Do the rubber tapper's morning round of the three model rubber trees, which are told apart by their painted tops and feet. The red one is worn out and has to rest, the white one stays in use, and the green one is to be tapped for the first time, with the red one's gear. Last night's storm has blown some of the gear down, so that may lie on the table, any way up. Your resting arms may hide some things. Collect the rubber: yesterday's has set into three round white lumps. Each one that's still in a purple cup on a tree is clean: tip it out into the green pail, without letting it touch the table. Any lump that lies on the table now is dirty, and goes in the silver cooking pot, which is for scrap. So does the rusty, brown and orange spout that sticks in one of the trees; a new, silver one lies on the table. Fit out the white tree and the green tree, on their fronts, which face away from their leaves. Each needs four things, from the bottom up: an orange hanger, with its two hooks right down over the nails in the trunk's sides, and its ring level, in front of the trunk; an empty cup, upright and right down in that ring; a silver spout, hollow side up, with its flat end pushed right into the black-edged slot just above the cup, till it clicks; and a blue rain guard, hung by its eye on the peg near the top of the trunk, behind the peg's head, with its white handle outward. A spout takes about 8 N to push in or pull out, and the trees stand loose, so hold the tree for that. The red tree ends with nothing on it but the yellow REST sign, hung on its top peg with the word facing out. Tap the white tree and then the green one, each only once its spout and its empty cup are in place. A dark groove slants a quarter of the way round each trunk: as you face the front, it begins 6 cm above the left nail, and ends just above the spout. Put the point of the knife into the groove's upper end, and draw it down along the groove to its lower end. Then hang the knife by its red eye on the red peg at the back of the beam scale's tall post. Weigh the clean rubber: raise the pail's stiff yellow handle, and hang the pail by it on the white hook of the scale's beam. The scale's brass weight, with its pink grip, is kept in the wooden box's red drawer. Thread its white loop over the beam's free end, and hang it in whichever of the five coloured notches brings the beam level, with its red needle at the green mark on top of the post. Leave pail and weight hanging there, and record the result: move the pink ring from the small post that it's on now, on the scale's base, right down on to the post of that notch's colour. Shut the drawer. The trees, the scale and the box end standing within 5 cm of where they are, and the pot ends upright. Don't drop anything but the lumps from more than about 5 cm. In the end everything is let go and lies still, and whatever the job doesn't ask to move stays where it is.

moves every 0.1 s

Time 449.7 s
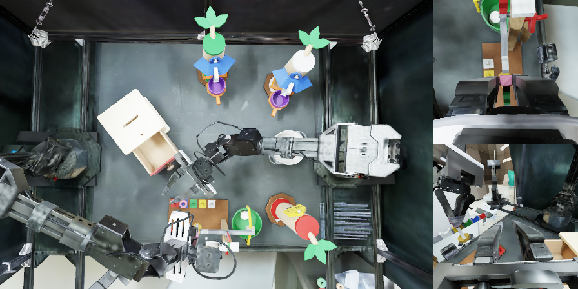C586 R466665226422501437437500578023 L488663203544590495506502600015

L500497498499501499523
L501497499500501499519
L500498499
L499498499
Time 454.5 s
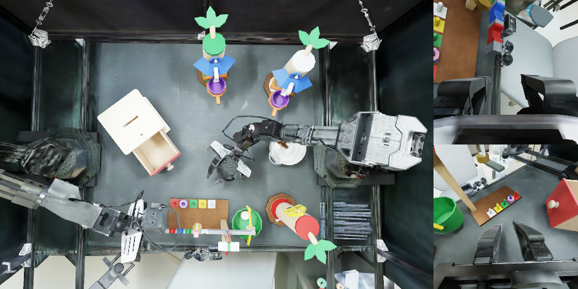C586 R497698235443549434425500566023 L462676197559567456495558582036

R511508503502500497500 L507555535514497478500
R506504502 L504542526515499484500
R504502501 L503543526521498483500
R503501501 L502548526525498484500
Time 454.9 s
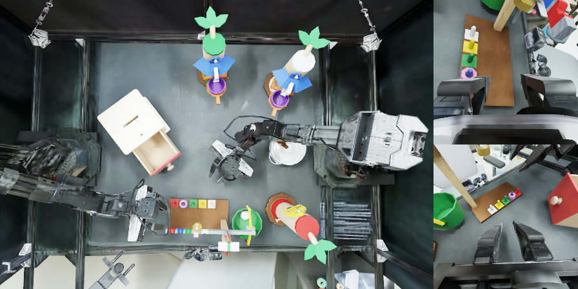C586 R499699236443551435425500566023 L465690207576558470507539592036

R503501501 L503549527529499483500
R502501499 L502543521525500488500
R500500498500499500500 L501536515520500492500
R500500498 L500524509513500495500
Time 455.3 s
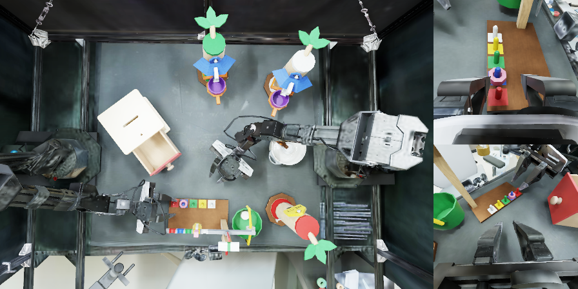C586 R499699236443551435425500566023 L468702213585551485510511599036

R500500498 L500516507509500497500
L499511505505500499500
L498508503503500501500
L497507502
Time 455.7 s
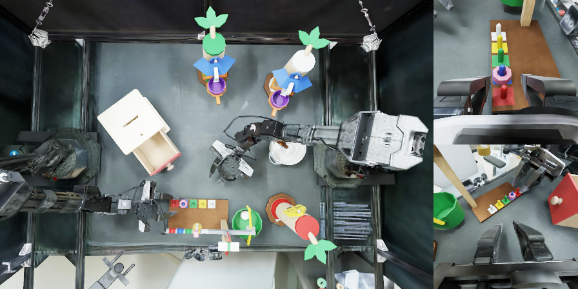C586 R499699236444551435424500565023 L469704214586549488510507599036

L497506501
L497505501
L497505501
L497505501
L497505501
L497505501
L497505501
L497505501
L497505501
L497505501
L497504500
L497505501
L497505501
L497505501
L497505501
L497505501
L497505501
L497505501
L497505500
L497504501
L497504501
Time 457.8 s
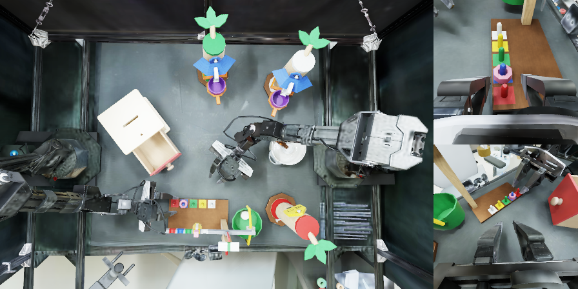C586 R499699235444551435424500565023 L469704214586549488510506599036

L497504501
L503507502501499500507
L508510504501499500507
L512510504
L514510504
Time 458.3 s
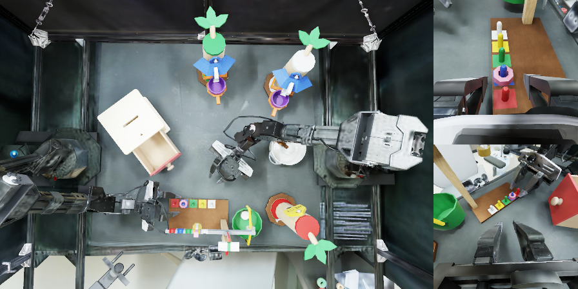C586 R499699235444551435424500565023 L471706214586549488510505599043

L512509502
L511507500
L506505500
L502504502
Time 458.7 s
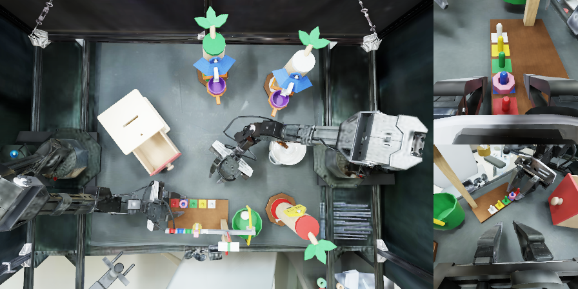C586 R499699235444551435424500565023 L474707214586549488511505599043

L500503503
L500503503
L500504503
L500504503
L500503503
L500503503
L499504503
L500503503
L500503503
L500503503
L500502503
L500502502
L500503503
L499504503
L500503503
L500503503
L499503503
L499504503
L500503503
L500503503
L499503503
L499503503
L499503503
L499504505500498502500
L498505506499498503500
L499505505
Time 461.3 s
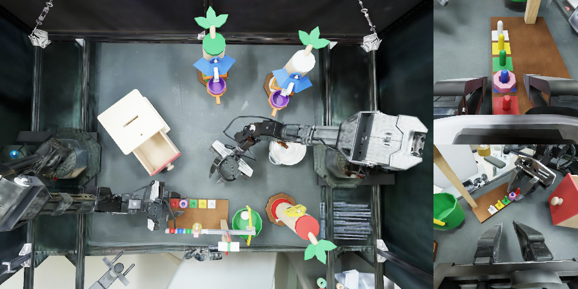C586 R499699235444551435424500565023 L474708214586550489510506599043

L499503505
L499501503
L499502503
L500501503
L499501503
L499502503
L499502502
L500501503
L499502502
L499501503
L500501503
L499502503
L499502503
L499502503
L500502503
L499502503
L500501503
L500502503
L499502503
L500502503
L500501503
L499502503
L500502503
L500501503
L499502503500499500470
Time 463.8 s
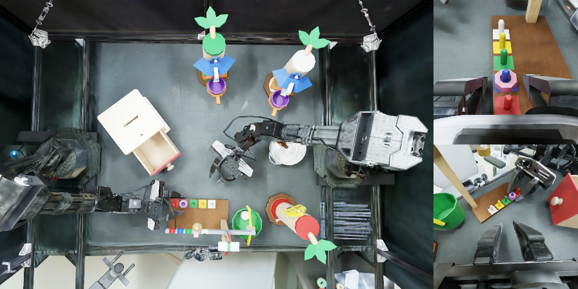C586 R499699235444551435424500565023 L474709214586551489510506599037

L499501502500500500470
L498501501500500500481
L499501502500499500488
L499500502500499500488
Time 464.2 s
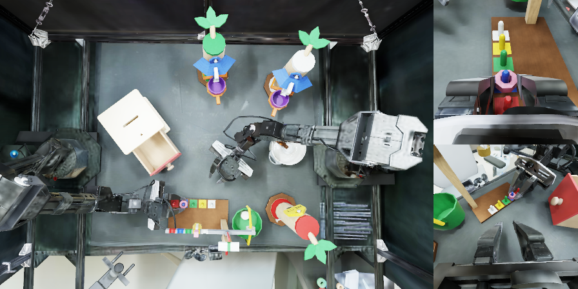C586 R499699235444551435424500565023 L474708214586550489510506599025

L499498501500499500488
L498496502
L498493501
L498489500500501501490
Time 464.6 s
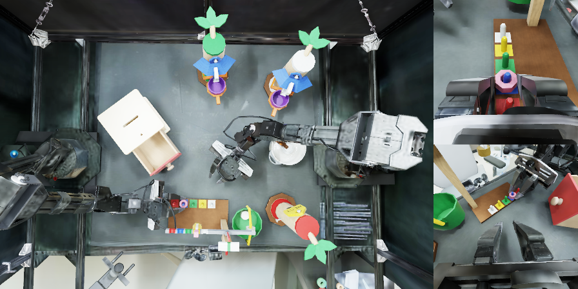C586 R499699235444551435424500565023 L474707215586550489509506599025

L498488500
L498487498
L500486498500500499490
L500485498
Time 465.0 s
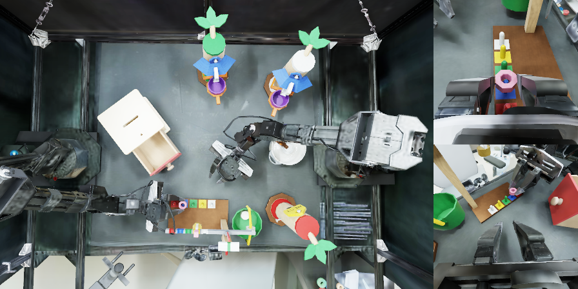C586 R499699235444551435424500565023 L474702214586551489509506599025

L500485498
L507491500
L516498501500500501490
L523500501
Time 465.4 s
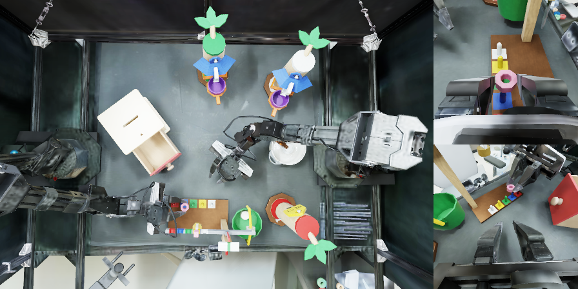C586 R499699235444551435424500565023 L477699214586550488510506599025

L526503503
L527503501
L528503501
L524503501
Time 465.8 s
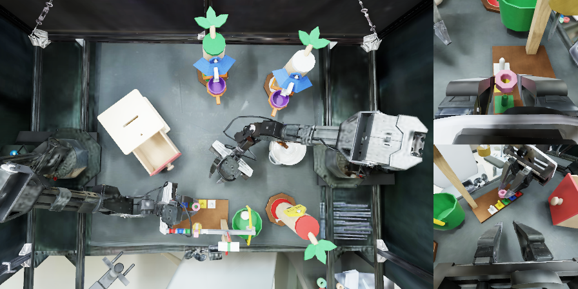C586 R499699235444551435424500565023 L487699214586551489510506599025

L519503500
L511502500
L505502501
L501503502
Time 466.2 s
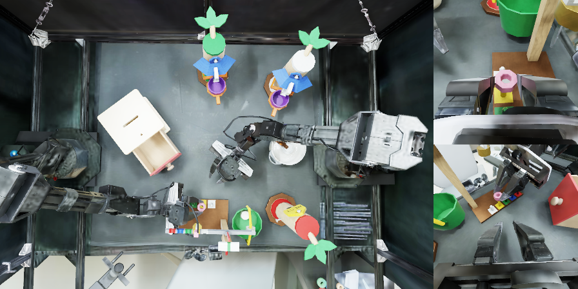C586 R499699235444551435424500565023 L490699213585551488510506599025

L501503503
L501502502
L501503502
L501502502
L501502502
L501502502
L501503502
L501502503
L501502502
L501502501
L501502502
L501502502
L501502502
L501502502
L501501502
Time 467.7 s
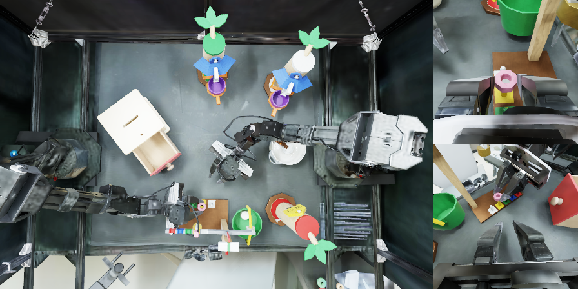C586 R499699235444551435424500565023 L490700214585551489510506599025

L501501502
hold
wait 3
L498503499
L498505498
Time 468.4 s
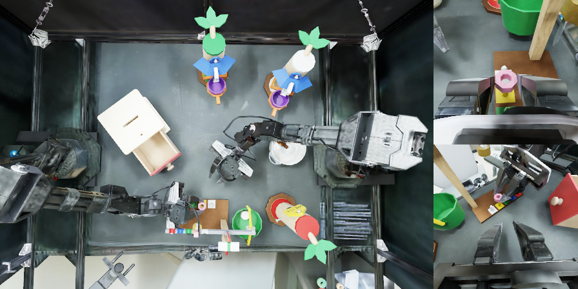C586 R499699235444551435424500565023 L491700214585551489509505599025

L497507498
L496509498
L496509497
L496509497
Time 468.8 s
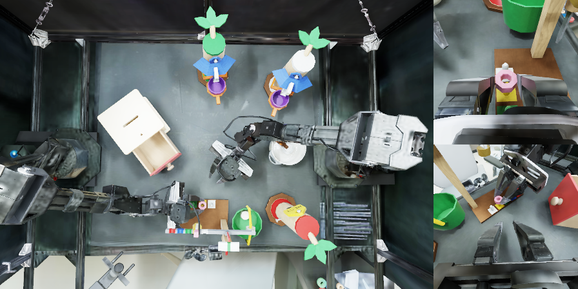C586 R499699235444551435424500565023 L491702214586551490509505599025

L495510498
L495510498
L495510499
L495510499
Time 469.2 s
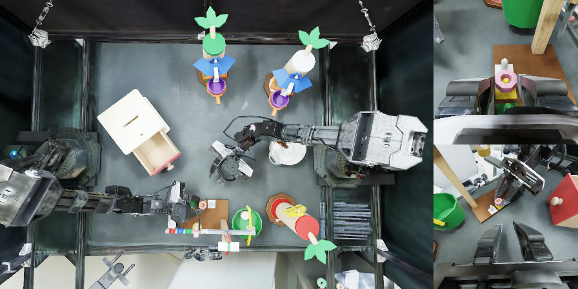C586 R499699235444551435424500565023 L491705214586550489509505599025

L495509500
L497509500
L499508500
L499506500
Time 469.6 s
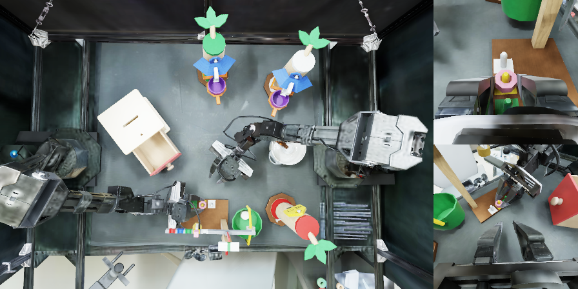C586 R499699235444551435424500565023 L491708214585551489510505599025

L499502500
hold
hold
hold
hold
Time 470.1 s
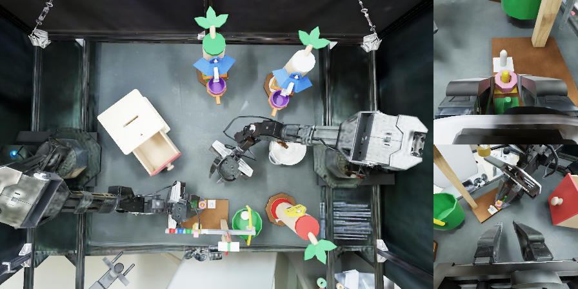C586 R499699235444551435424500565023 L491708214585551489510505599025

hold
hold
hold
L499500500500500500516
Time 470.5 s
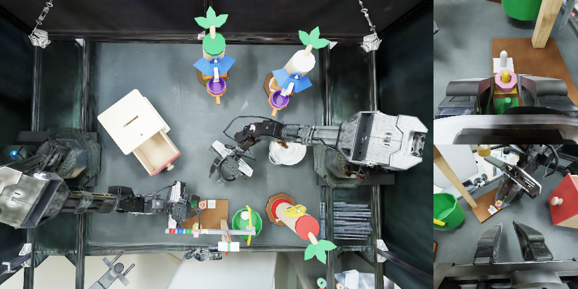C586 R499699235444551435424500565023 L491708214585551489510506599027

L499502501501501500516
L499501500501501500511
L498502501
L496500501
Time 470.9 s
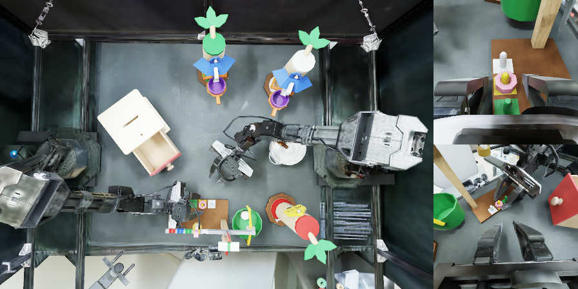C586 R499699235444551435424500565023 L491708213586550489510505599040

L493498500
L483492501
L475484501
L470480500
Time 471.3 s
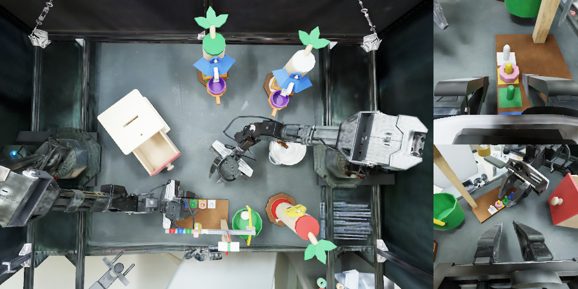C586 R499699235444551435424500565023 L485706215585551490509505599040

L468480501
L478483503501499499500
L488487504501497499500
L504489510503490499500
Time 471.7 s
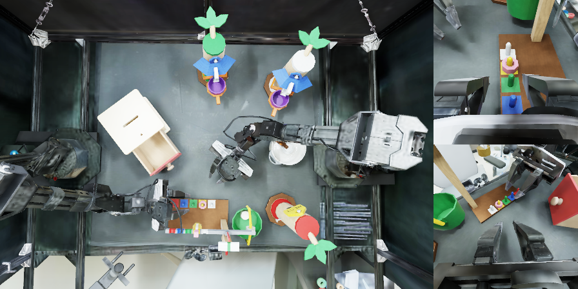C586 R499699235444551435424500565023 L479701217586551493506504600040

L515489515504485499500
L520490522507478502500
L519494528510473505500
L507493535504467508506
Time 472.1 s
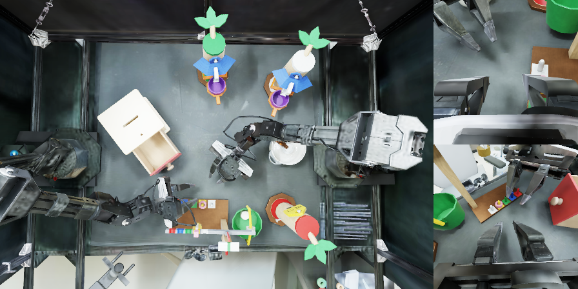C586 R499699235444551435424500565023 L485697227582553522478492597041

L498488539497462509506
L489485533488460507500
L485483526481460504500
L486482516478460500500
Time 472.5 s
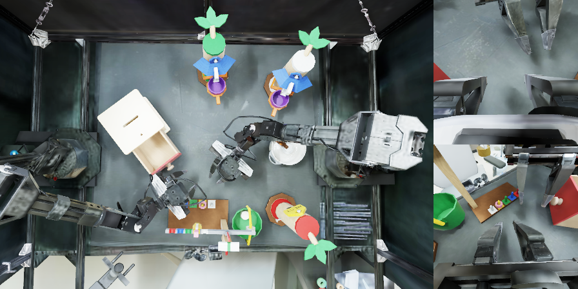C586 R499699235444551435424500565023 L481694239559564549436500577045

L488484510479459498500
L490488504481459498500
L490491501482459499500
L489495499484459501500
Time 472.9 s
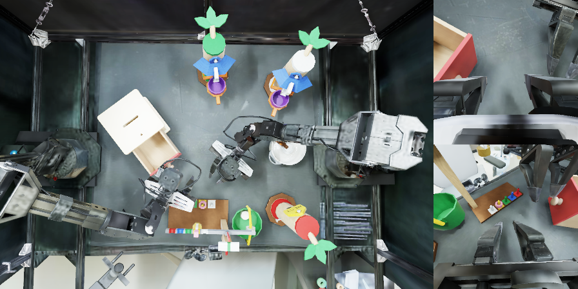C586 R499699235444551435424500565023 L476690241532576557407515532045

L488497499486458502500
L487498499488458503500
L487499497489458504500
L488500498491460505500
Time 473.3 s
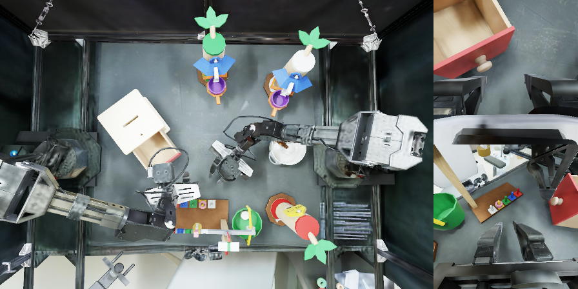C586 R499699235444551435424500565023 L471690242498585553403512478045

L489500498493463506500
L492501498495469506500
L494501497496475505500
L496501497497483504500
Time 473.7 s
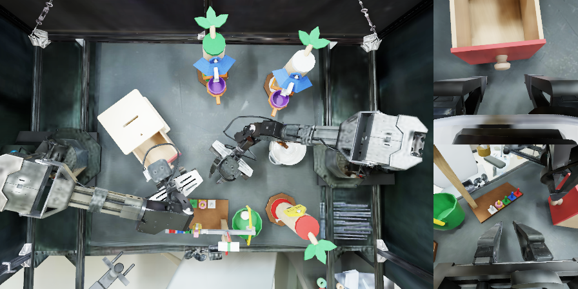C586 R499699235444551435424500565023 L467690242473586543418503443045

L499500497498489502500
L500500497499495501500
L502500498
L503499498
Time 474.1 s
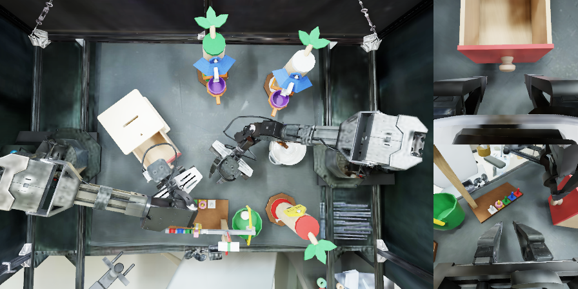C586 R499699235444551435424500565023 L466691242468586540422500438045

L504499498
L503499499
L503499498
L503499498
L503499498
L503499499
L503499498
L503499498
L504499499
L503499498
L503499498
L503499498
L503499499
L503499498
L503499498
L503499499
L503499498
L503499498
L503499498
L503499499
L503499498
L503499498
L499504502
L496509506
L494516510
L492521512
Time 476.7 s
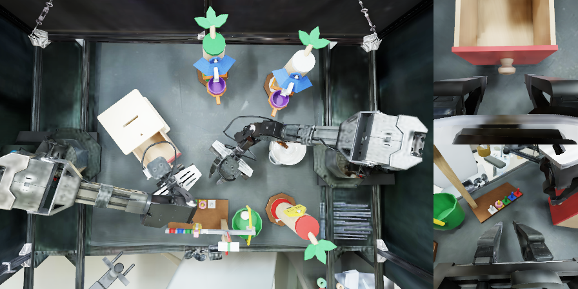C586 R499699235444551435424500565023 L465695244468586540422500437045

L493519510
L493517508
L496510504
L498505502
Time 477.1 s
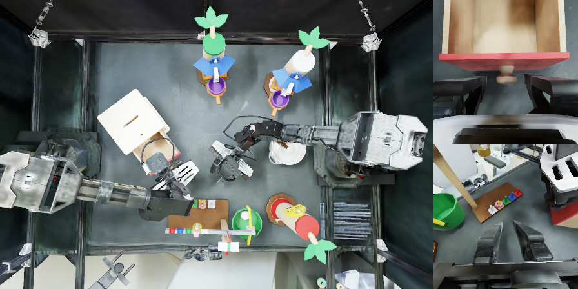C586 R499699235444551435424500565023 L464700246469586540422500437045

L498502501
hold
hold
hold
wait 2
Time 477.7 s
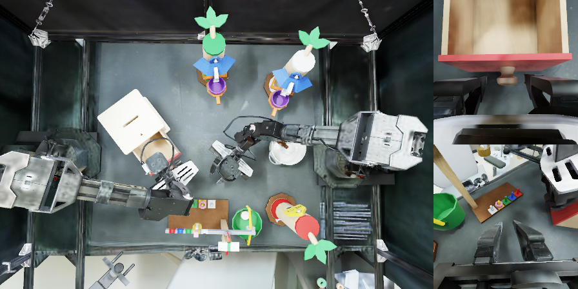C586 R499699235444551435424500565023 L463700246468586540422500437045

hold
L501499499500501500470
L501499499500501500470
L501499499500501500482
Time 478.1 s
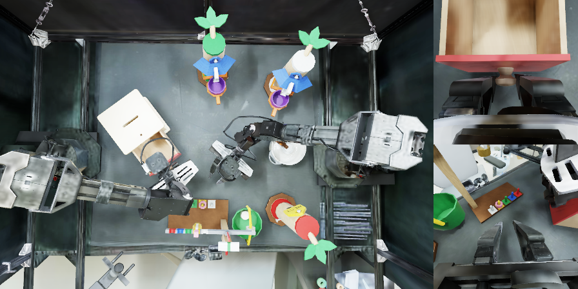C586 R499699235444551435424500565023 L463700246468586540422500438021

L501498499500500499494
L501498498500501499494
L501497498499501499494
L497497505499501499504
L492496513
L486497522
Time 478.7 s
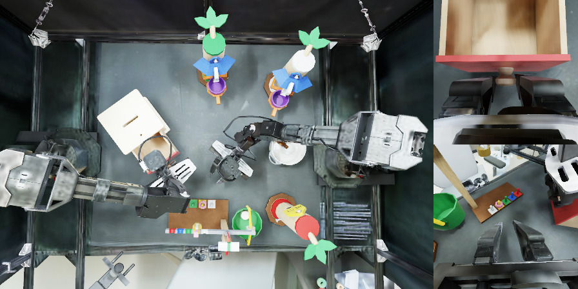C586 R499699235444551435424500565023 L461700248469586540422501438022

L482497528
L479498531
L479498531
L481498528
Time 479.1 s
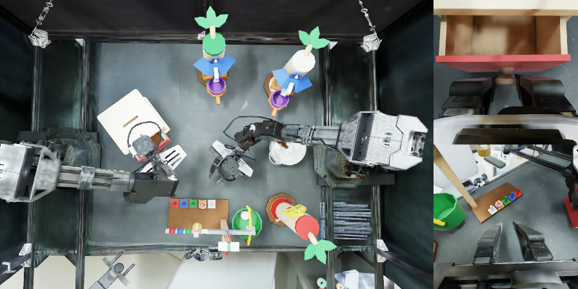C586 R499699235444551435424500565023 L453700259469586540422501438022

L483499525
L487499519
L490499515
L493499510501500501500
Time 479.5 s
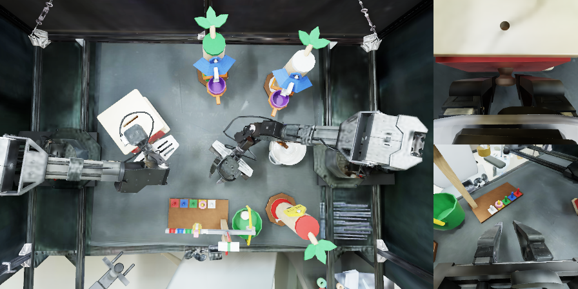C586 R499699235444551435424500565023 L449700265469587540422501438022

L495499508
L497499506
L497499506501500501500
L498500504
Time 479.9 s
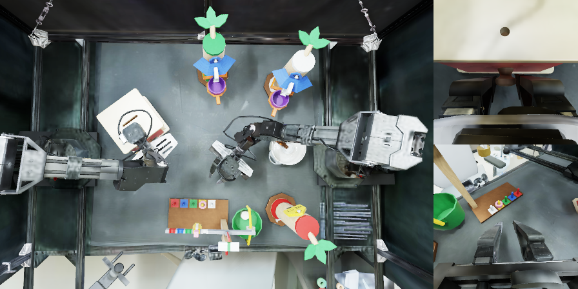C586 R499699235444551435424500565023 L448700266469586540422501437022

L499500503
L499499503
L498499503
L499499503
L499500503
L499499503
L500499503
L499499502
L499499502
L499499503
L499499503
L499499503
L499499503
L499499503
L499499503
L499499503
L499499503
L499500503
L499499502
L499499502
L499499502
L499500502
L499499502
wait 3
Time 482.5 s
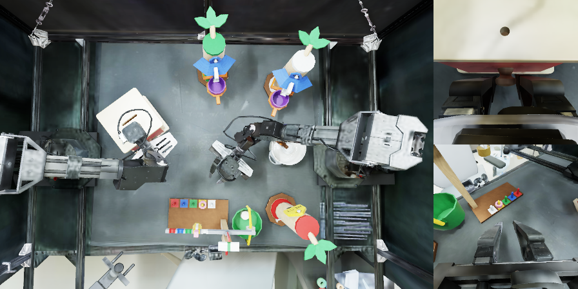C586 R499699235444551435424500565023 L448700267468586540422501437022

R501496493499496501500 L500500501500500500521
R501491486498492501500 L499501500500500501521
R506482472496482502500 L500501499500500500514
R510474460494474503500 L501502498
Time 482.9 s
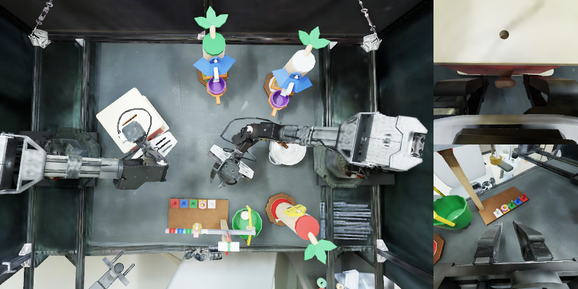C586 R500695230452548426416501555023 L447700267468585541422501437042

R514466452492468504510 L504498495499501499500
R517461448491465504510 L507494492499502498500
R515466455492468504506 L511482487
R514474462494473503500 L515472481
